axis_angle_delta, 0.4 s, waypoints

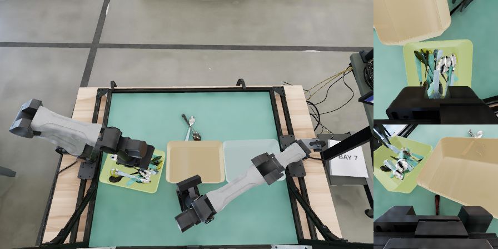R -184 33 19, 55 39 -74, 40 -90 -18, 37. L -35 271 95, -7 -18 -98, -96 27 2, 8. Camera -297 19 1019, 42 0 -91, -1 -100 -1

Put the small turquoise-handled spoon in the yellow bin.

right position: 0.0 0.0 0.0; rotation: -0.41 -0.79 0.46 0.4; gripper: 3.6
left position: -1.0 0.0 -2.0; rotation: 0.04 -0.29 0.95 3.1; gripper: 0.0
